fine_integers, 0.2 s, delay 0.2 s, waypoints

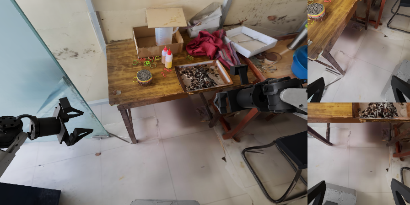R 473 -195 304, 53 13 -84, 23 -97 0, 89. L 409 324 254, 45 -62 -64, -81 -59 0, 89. Base. Head 0 57. Camera 161 60 755, 56 2 -83, 1 -100 -2
47288,-19508,30447,-29280,-3431,-8621,8897,40943,32353,25399,22648,-11593,10570,8923,0,0,0,0,9923

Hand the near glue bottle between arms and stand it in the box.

47292,-19465,30451,-29253,-3440,-8632,8897,40971,32372,25314,22589,-11694,10619,8923,1767,-739,41,0,9923
